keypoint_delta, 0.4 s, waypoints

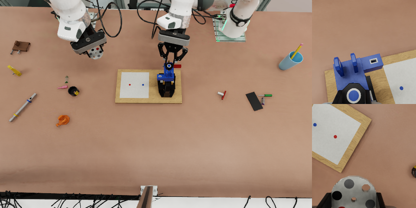R -274 647 467, -1 100 0, -87 -1 -50, 61. L 67 701 440, -13 86 -49, -97 0 26, 33. Camera 936, 0 95 32, 100 0 0

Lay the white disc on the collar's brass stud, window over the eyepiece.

R500500500465499481534500520 L499500499489500503512499497
